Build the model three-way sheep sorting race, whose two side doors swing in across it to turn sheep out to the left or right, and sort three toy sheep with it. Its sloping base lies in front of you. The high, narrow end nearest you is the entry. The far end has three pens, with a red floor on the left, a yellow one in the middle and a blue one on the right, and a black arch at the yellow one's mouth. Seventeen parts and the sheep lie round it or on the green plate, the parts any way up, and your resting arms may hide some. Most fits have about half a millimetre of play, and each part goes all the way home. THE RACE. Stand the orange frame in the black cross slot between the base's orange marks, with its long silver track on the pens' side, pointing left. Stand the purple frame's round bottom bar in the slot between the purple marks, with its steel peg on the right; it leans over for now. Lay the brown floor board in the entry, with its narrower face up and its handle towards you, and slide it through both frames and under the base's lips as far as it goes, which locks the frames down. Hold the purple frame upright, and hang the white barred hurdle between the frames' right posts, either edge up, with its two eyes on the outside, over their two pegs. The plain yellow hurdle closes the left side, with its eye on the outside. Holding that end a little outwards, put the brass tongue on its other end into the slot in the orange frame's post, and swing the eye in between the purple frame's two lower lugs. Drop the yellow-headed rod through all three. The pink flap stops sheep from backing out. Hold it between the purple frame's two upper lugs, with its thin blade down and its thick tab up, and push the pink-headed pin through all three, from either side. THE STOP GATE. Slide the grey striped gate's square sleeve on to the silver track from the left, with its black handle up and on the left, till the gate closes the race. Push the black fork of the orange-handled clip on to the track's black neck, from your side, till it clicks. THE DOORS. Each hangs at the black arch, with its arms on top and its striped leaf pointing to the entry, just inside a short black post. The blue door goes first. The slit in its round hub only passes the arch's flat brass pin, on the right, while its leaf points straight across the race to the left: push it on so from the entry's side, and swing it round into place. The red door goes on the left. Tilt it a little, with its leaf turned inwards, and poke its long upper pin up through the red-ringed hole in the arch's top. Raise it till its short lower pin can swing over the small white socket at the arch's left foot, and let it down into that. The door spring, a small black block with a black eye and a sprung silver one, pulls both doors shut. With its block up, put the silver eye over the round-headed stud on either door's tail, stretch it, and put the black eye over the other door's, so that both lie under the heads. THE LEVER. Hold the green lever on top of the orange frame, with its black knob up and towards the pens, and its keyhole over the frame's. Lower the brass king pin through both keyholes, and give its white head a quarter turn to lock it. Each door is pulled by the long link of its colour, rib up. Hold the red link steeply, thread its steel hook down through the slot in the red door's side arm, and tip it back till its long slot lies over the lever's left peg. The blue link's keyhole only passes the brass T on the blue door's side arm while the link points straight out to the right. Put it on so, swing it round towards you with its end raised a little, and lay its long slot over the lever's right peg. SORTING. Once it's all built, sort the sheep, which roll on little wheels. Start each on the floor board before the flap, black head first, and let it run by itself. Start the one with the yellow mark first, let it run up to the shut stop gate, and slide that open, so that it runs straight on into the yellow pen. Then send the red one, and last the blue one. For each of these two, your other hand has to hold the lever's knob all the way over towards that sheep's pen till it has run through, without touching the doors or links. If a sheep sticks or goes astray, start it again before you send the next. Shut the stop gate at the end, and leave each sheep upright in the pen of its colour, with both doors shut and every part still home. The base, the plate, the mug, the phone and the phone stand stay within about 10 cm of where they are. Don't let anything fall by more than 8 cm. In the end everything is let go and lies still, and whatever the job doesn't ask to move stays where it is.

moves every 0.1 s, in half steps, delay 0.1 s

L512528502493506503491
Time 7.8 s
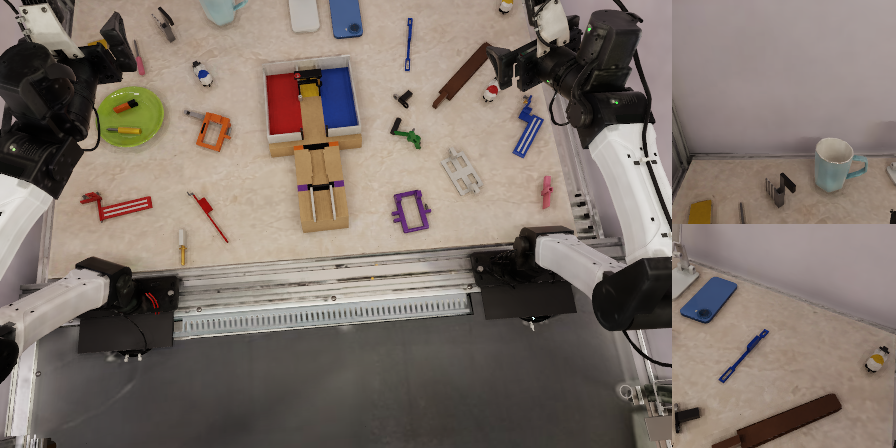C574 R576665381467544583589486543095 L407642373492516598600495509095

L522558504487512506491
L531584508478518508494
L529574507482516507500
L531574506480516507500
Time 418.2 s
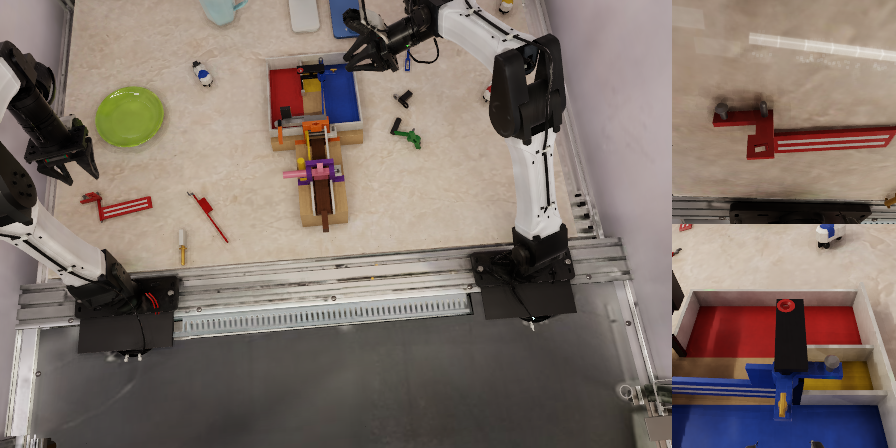C574 R505703396414548484489513599024 L374711334509592461597501525048

L482560501
L487544502
L492540499
L494536499
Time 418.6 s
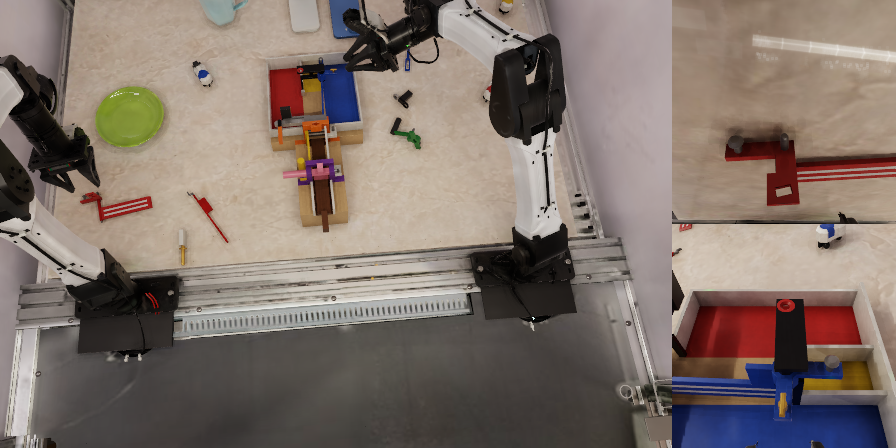C574 R505703396414548484489513599024 L372716333508592461597502525048

L497532495
L499530496
L498528498
L499526496
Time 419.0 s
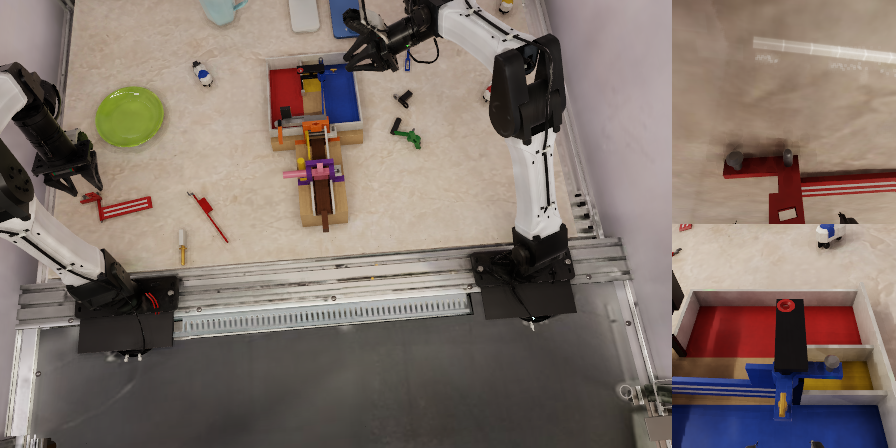C574 R505703396414548484489513599024 L372720332508592461597502524048

L499524494
L499524492498500500500
L499520494
L498516500
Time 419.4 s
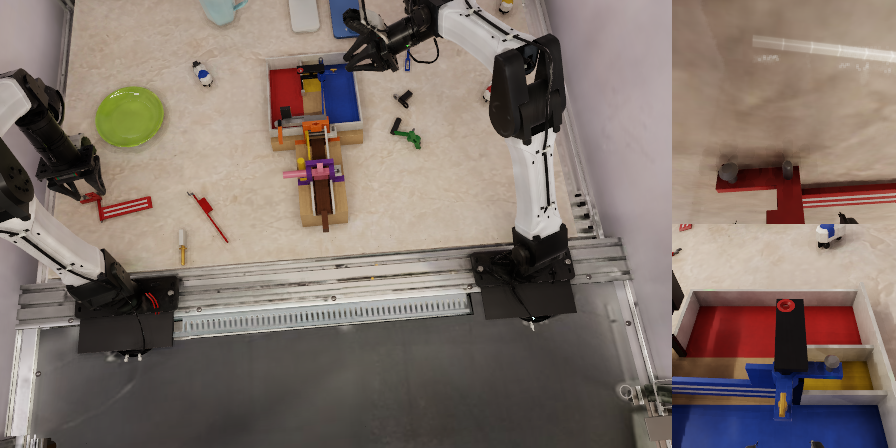C574 R505703396414548484489513599024 L372722331509592461597501524048

L498512502
L498512502
L498510500
L498510500
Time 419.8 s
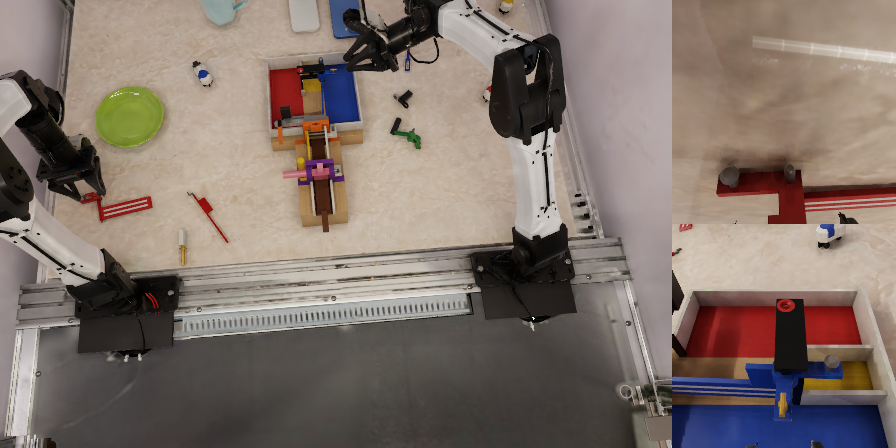C574 R505703396414548484489513599024 L372722331508592461597501524048

L498510500
L500508498
L500506498
hold
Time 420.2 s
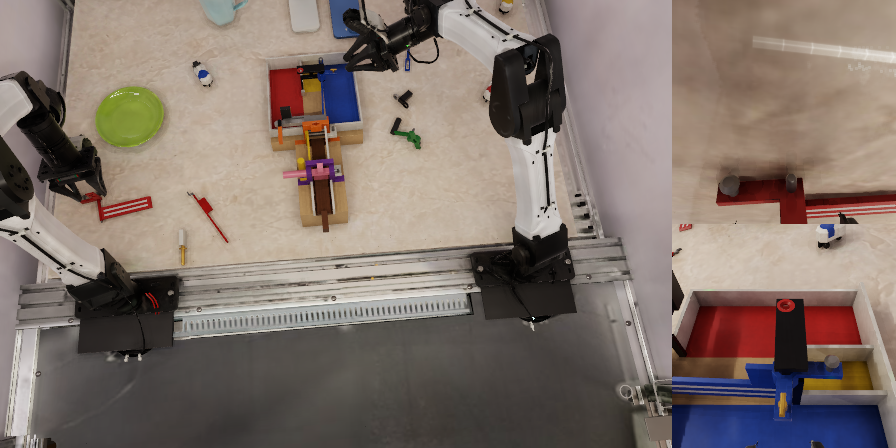C574 R505703396414548484489513599024 L372724331508592461597501524048

hold
hold
L500500500500500500460
L500500500500500500460
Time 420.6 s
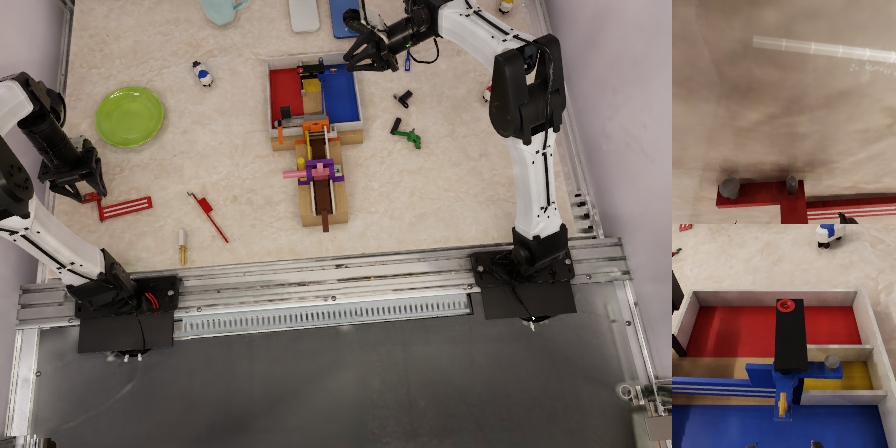C574 R505703396414548484489513599024 L372724331508592461597502524042

L500500500500500500472
L500498500500500500492
L500500500500500500492
L500500500500500500492
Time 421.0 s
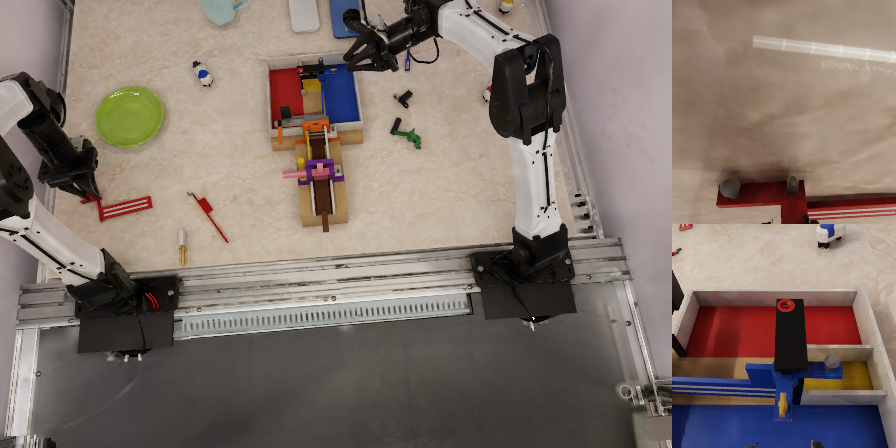C574 R505703396414548484489513599024 L372724331508592461597502524016

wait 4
L504474501
L506448501499500496490
L515438529509506496490
L522432559521512496490
L527442564527514497490
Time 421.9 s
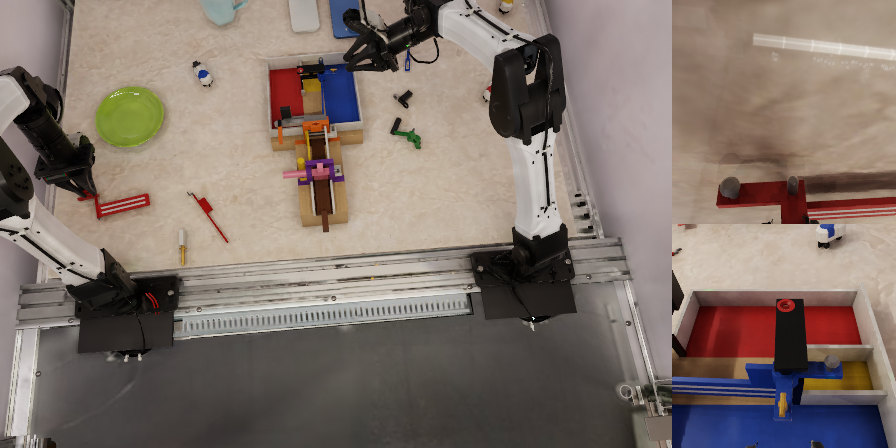C574 R505703396414548484489513599024 L371720333508592461597502524016

L542456573530518493490
L549466578532520492490
L549472586534520490490
L554476595539522489490
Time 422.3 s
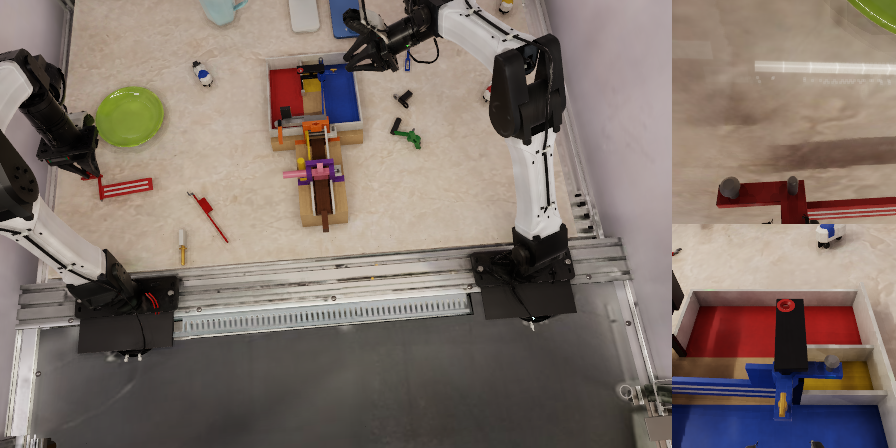C574 R505703396414548484489513599024 L376716343506596471599498513017

L556482602541522489490
L558484602541522489490
L564484603541522487490
L568486604539522487490
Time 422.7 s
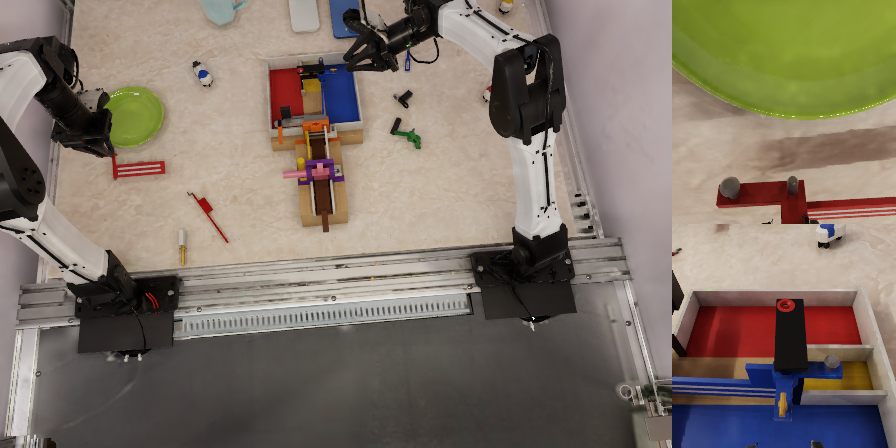C574 R505703396414548484489513599024 L382715353506598483600495503017

L569486602537522485490
L575484601537524485490
L580480598540526483490
L580476594540524483490
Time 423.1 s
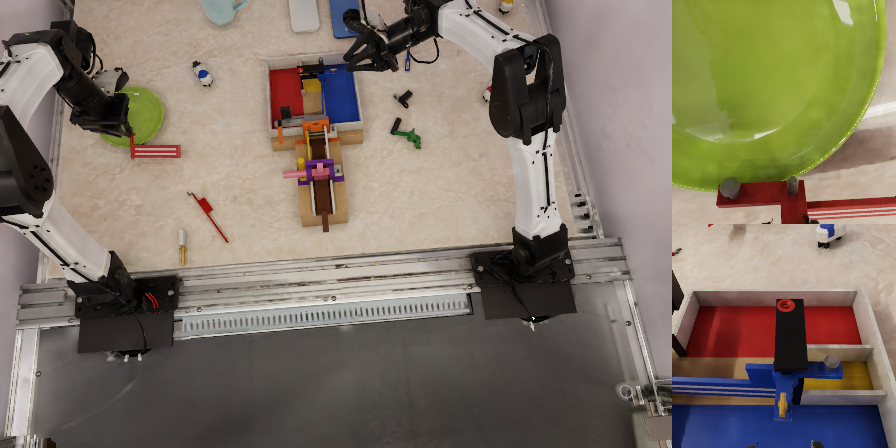C574 R505703396414548484489513599024 L391715364509599495599491492017

L587472593540526483490
L590468594538526481490
L591468592538526481490
L595464589538526481490
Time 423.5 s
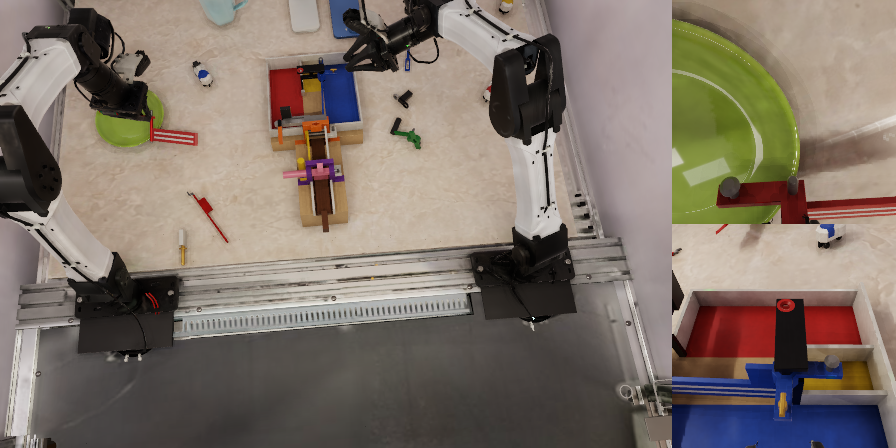C574 R505703396414548484489513599024 L401714373514599506597488479017

L599460583538528481490
L601458582539528479490
L606454578539528479490
L606452574539528477490
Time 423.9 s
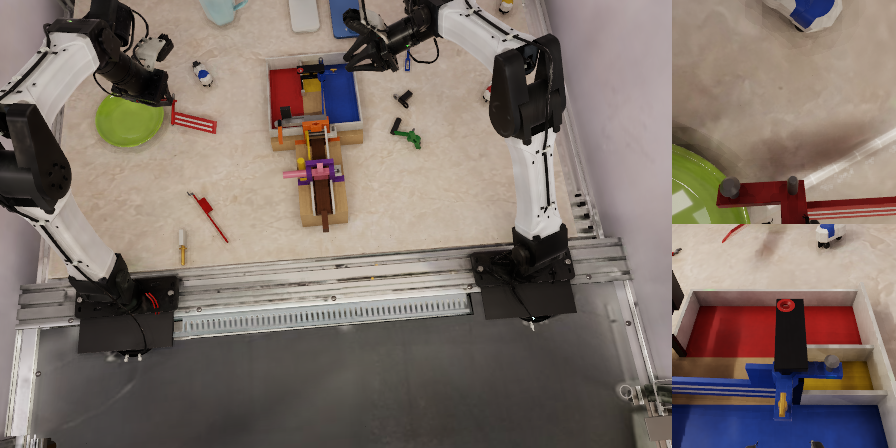C574 R505703396414548484489513599024 L414711382521596517592486464017

L607448571539528477490
L612444567539530477490
L614440566539530475490
L617438562539530475490
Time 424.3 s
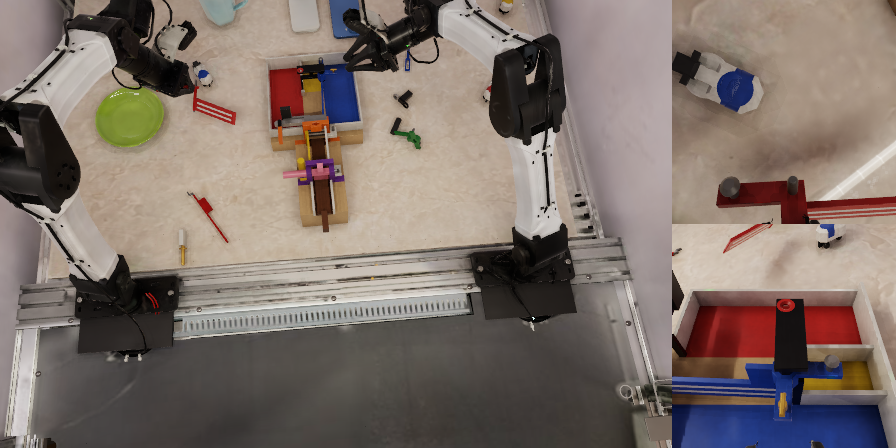C574 R505703396414548484489513599024 L424709387528593523587485453017

L620436557539530475490
L621434551539532475490
L621432549538532472490
L622430543538532472490
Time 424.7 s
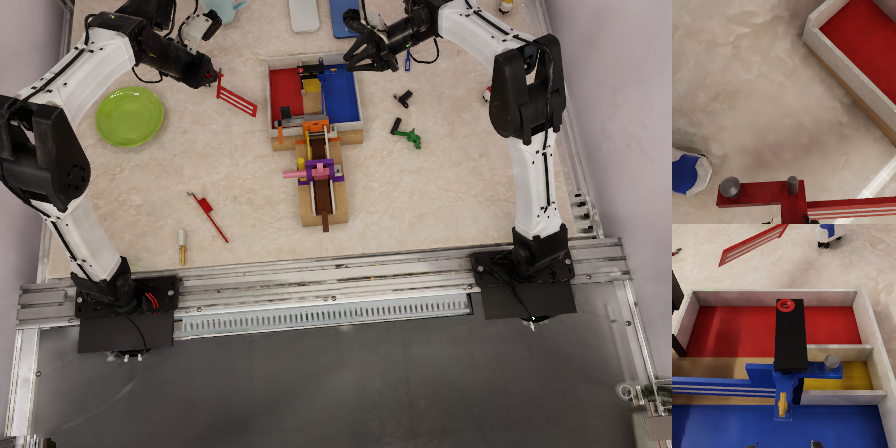C574 R505703396414548484489513599024 L438705391537588529580486441017

L623428537538530472490
L616430532535528474490
L620432524533526474490
L620432522533526474490
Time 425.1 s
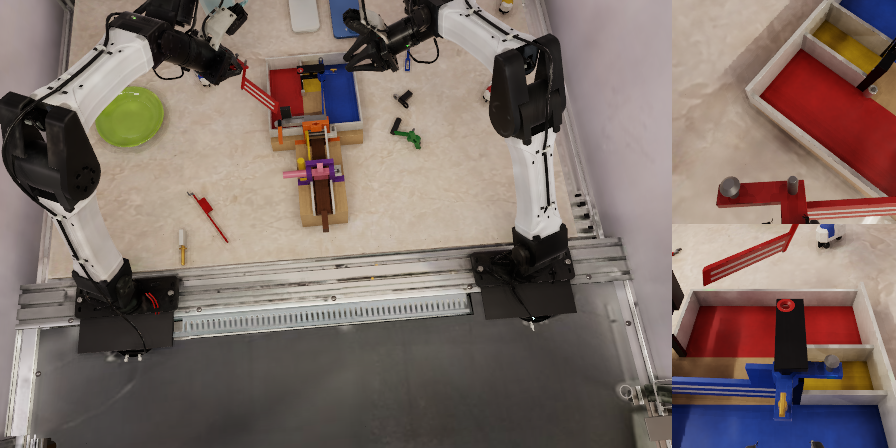C574 R505703396414548484489513599024 L451702393547582532571487431017

L614448511529522477490
L608462502524520478490
L590478498520516479490
L570492497516514481490
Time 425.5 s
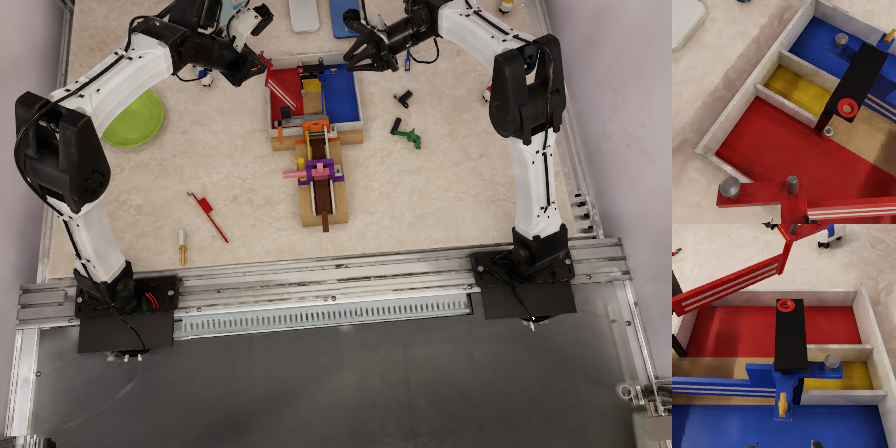C574 R505703396414548484489513599024 L464700392553578534563490423017

L549496501511510484490
L538498505511510484490
L535494508511510484490
L533492506511510484490
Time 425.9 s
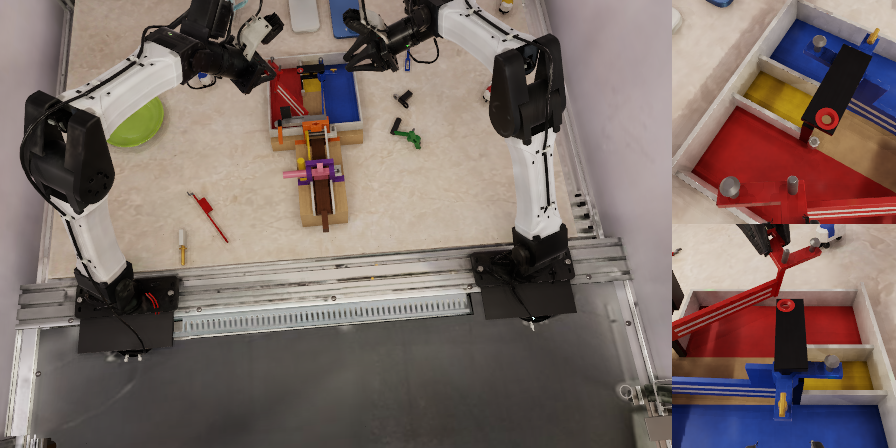C574 R505703396414548484489513599024 L467704390555577533561490421017

L531492506511510486490
L529490507511512486490
L529490507511512486490
L527492507511512486490
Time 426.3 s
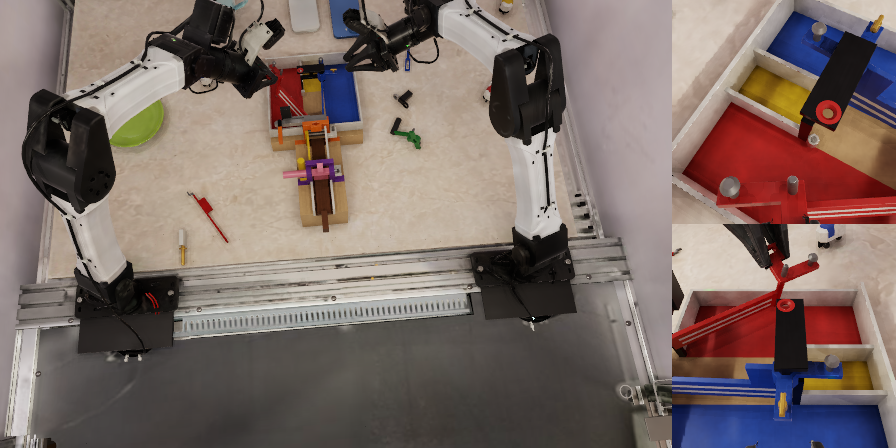C574 R505703396414548484489513599024 L468707390556576532560489421017

L525492507509510485490
L525490507509510485490
L528484505508510487490
L526482505508510487490
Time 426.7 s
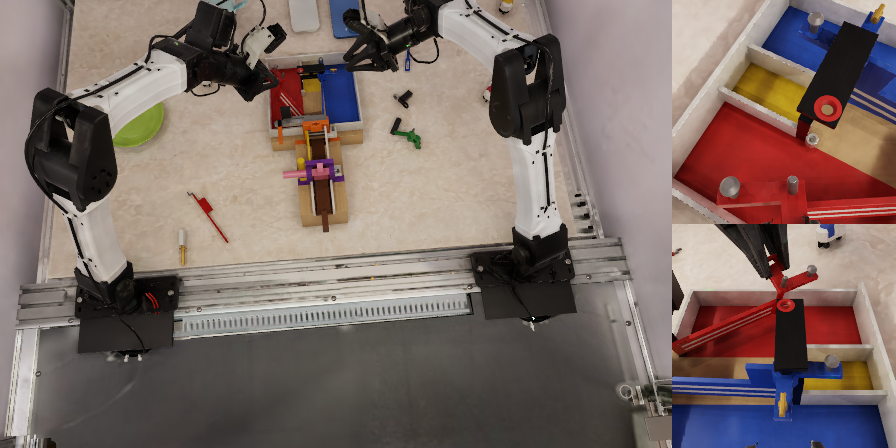C574 R505703396414548484489513599024 L468709390557576531559489420017

L525478507508508487490
L525478507508508487490
L525478507508508487490
L523478506508508487490
L521478506508506489490
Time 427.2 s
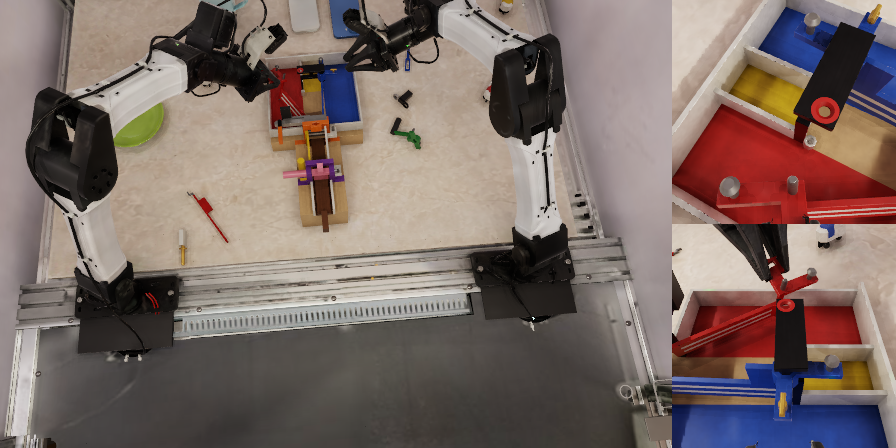C574 R505703396414548484489513599024 L469709390558575531558489419017

L517482505506504491490
L512488502505502495490
L504492501
hold
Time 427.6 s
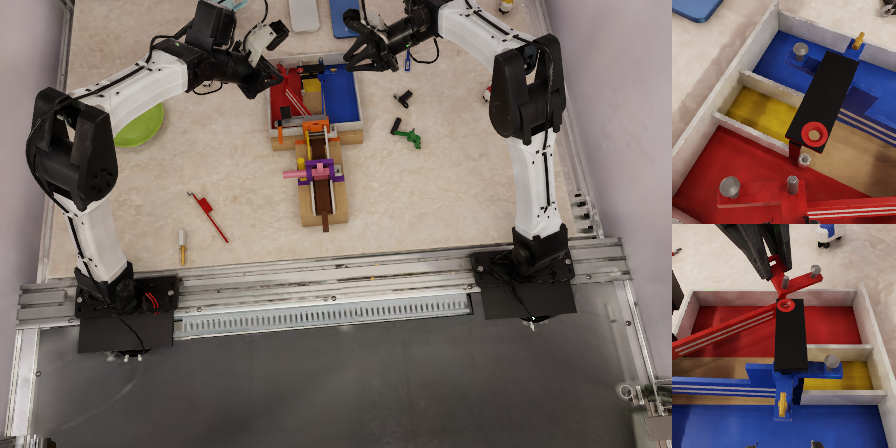C574 R505703396414548484489513599024 L471707391562572532555489417017

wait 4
L498496500
L498496500
L498496502
L498496502
L498496502
hold
L500498500500500498490
hold
hold
hold
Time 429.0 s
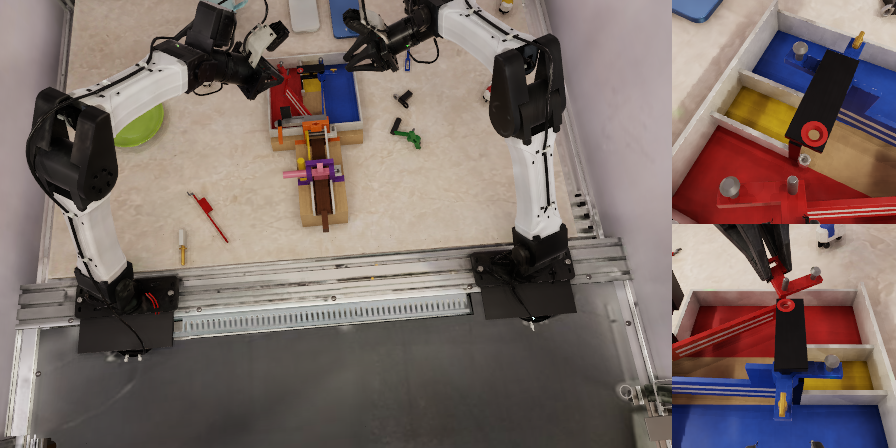C574 R505703396414548484489513599024 L471708390562572532555489417017

L504496501
L504498503
L504498503503502496490
hold
L504500501503502496490
L506500501503502494490
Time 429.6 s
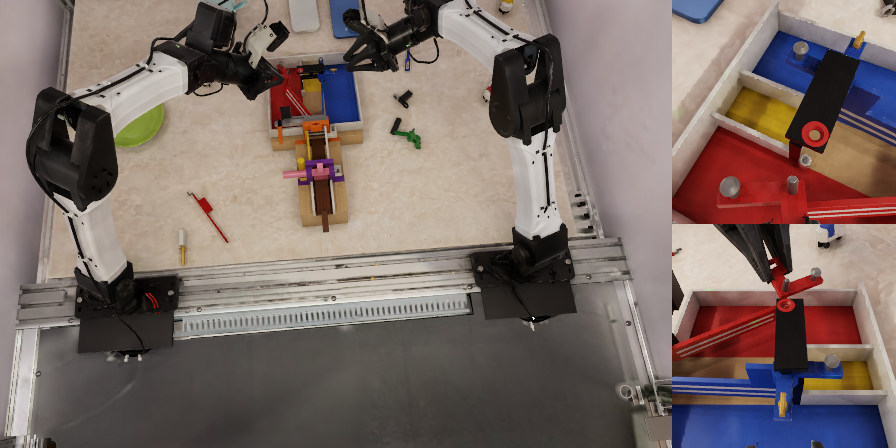C574 R505703396414548484489513599024 L471708391562571532555489417017

L506502499505504495490
L506500501505504493490
L508498503505504493490
L508498501505504493490
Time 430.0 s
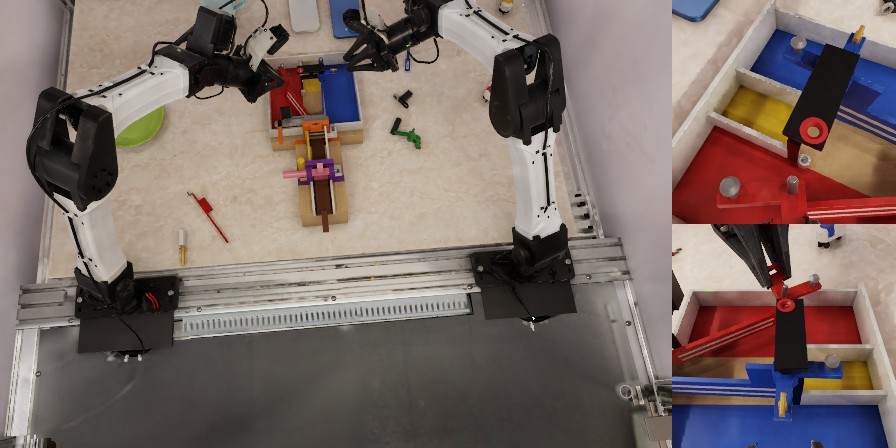C574 R505703396414548484489513599024 L471709390563570532555489417017

L506502499503504492490
L505508497503504494490
L504504499
L506498503
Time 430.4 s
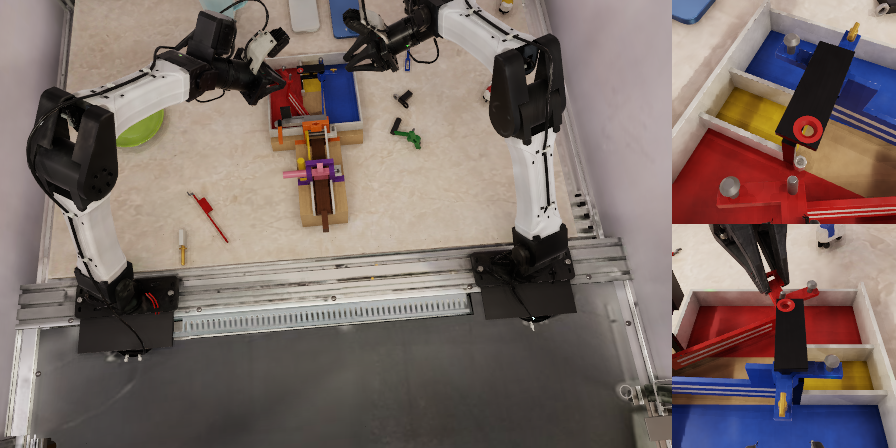C574 R505703396414548484489513599024 L472711390565568532553489416017

L506498503
L506500501
L506500501
L506502499500504498490
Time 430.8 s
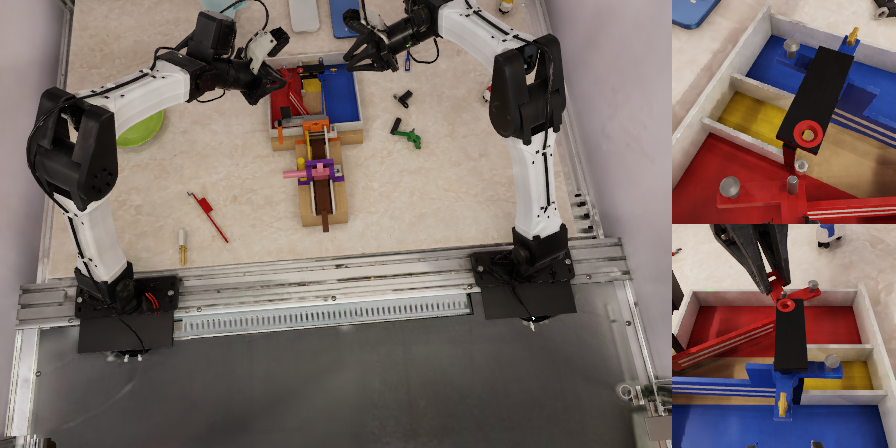C574 R505703396414548484489513599024 L472710390566568533553489416017

L506502501
L506502501
L506502501
L506502501
L504502503
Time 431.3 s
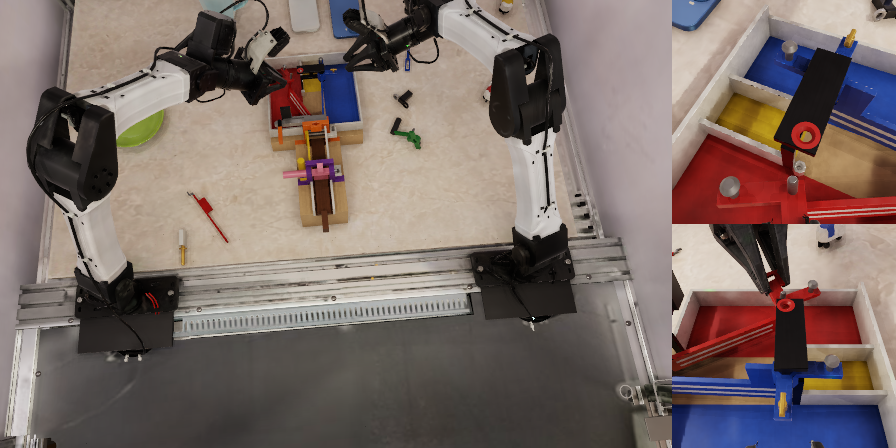C574 R505703396414548484489513599024 L472710390566567532553489416017

L504504503
L503504505
L503504505
L503504505
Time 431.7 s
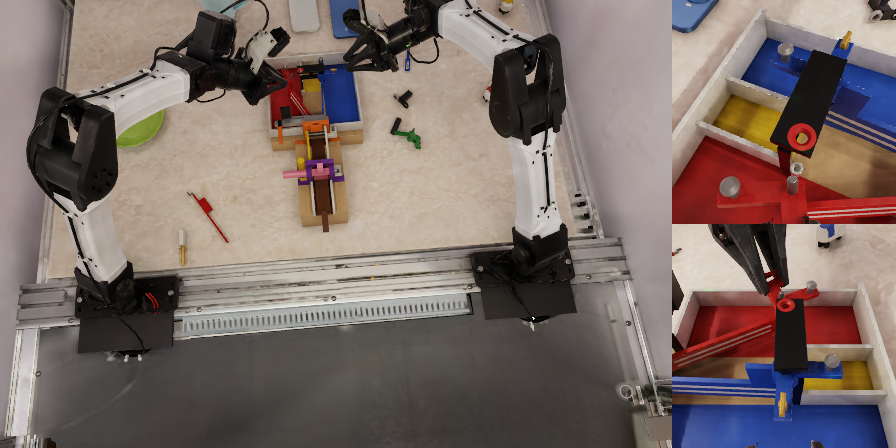C574 R505703396414548484489513599024 L473710390567567532552488415017

L501504504
L502506502
L500504502
hold
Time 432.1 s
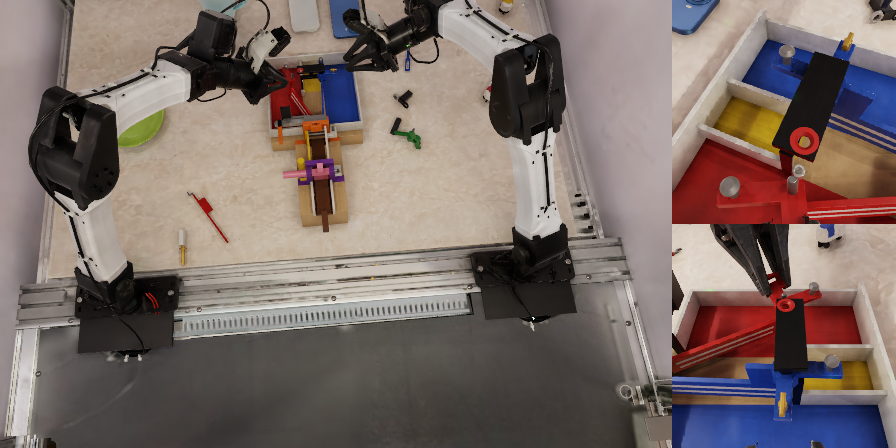C574 R505703396414548484489513599024 L473710390567567532552489415017

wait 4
L500500498500502500490
L502500498
L504500499498504500490
L504502499
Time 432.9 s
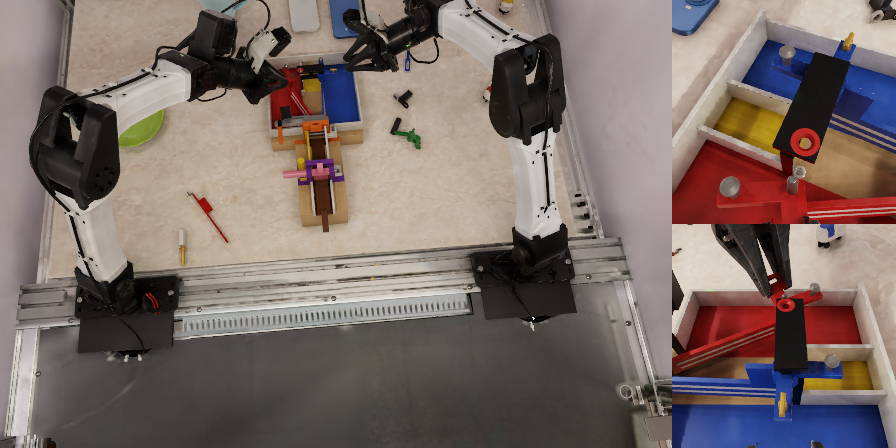C574 R505703396414548484489513599024 L473710391567567532551489415017

L502504498
L501508492
L501510492496504501490
L503508492496506501490
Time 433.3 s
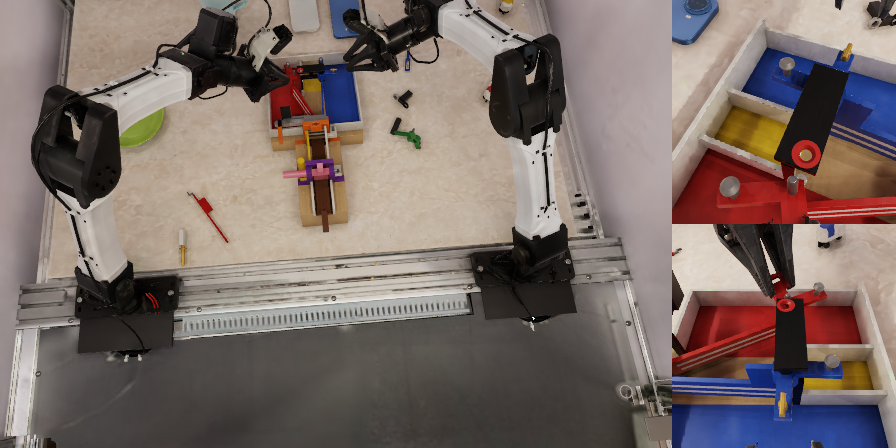C574 R505703396414548484489513599024 L474709391568566532550489414017

L503508494496506501490
L505506493496506501490
L505506493496506501490
L505506493496506501490
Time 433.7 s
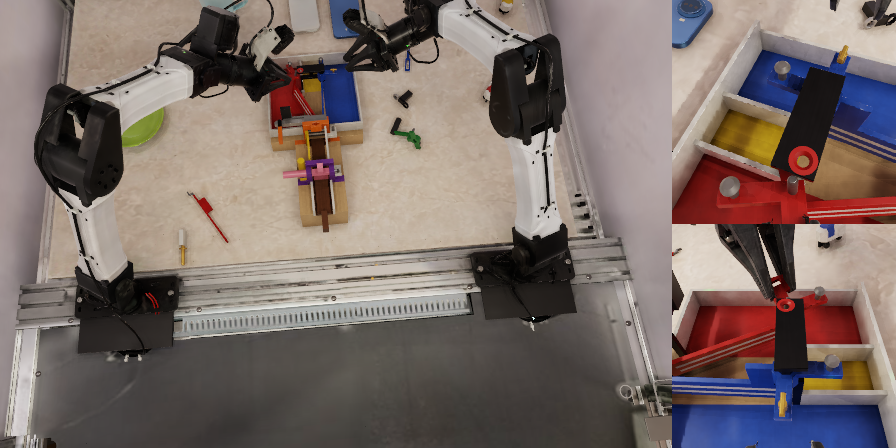C574 R505703396414548484489513599024 L475710391569566530548489413017

L507506495496508499490
L509506496496508499490
L509504496498508500490
L507504495498506500490
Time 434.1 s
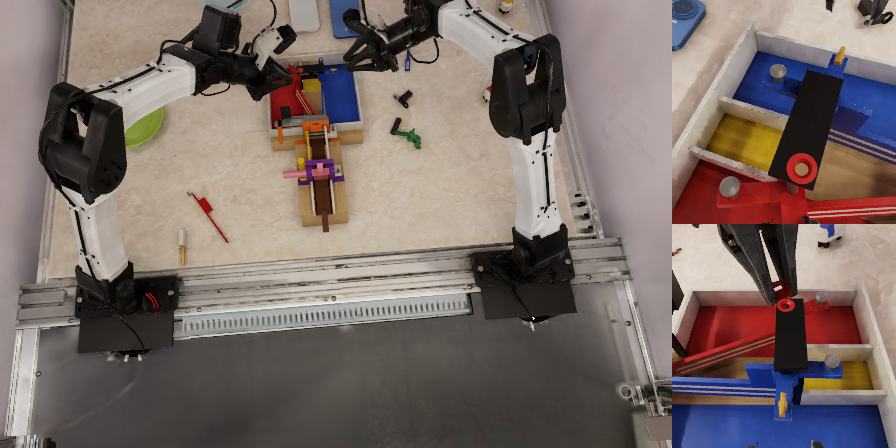C574 R505703396414548484489513599024 L476710392570566528546489412017

L505502495
L503502494
L503502494
L501502494
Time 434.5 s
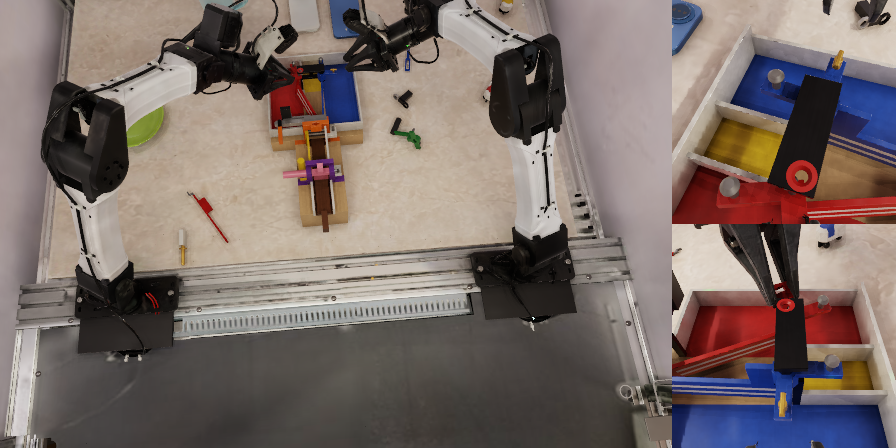C574 R505703396414548484489513599024 L476710392570565527545489411017

L501502492
L501502492
L501502494
L501502494
L501502494
L501502496
hold
